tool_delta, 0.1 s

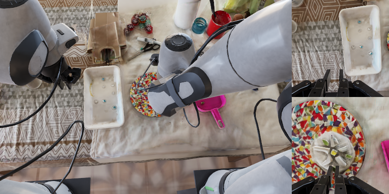R 92 812 359, 0 100 0, 100 0 2, 8. L -244 657 334, -1 100 0, 100 1 1, 21. Camera 863, 2 91 41, 100 -2 0

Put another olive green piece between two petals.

R501501503500500500492 L500500500500500500501
